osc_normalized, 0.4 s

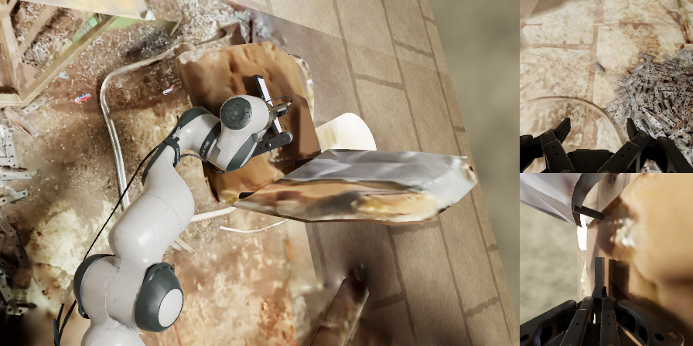R 611 -908 506, 12 -88 -46, -7 45 -89, 10. L 349 475 404, 49 2 -87, 1 -100 -2, 89. Camera 324 166 1376, 10 -74 -67, -26 -67 70

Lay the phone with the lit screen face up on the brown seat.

[0.006, -0.059, -0.057, 0.000, 0.000, 0.000, 1.00, 0.000, 0.000, 0.000, 0.000, 0.000, 0.000, -1.00]
